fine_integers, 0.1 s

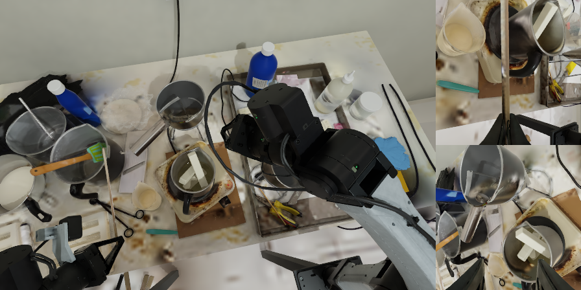R 368 -71 343, 57 37 -74, -26 -77 -58, 40. L 209 213 246, 47 -53 -70, 3 -78 62, 4. Camera 180 4 794, 35 -8 -93, -20 -98 1
36848,-7122,34278,-24539,5803,-6767,3995,20927,21322,24633,24188,2511,5907,398

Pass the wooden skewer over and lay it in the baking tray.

35514,-7422,33622,-24986,5762,-6091,3892,21848,17566,25217,24027,1066,6096,108
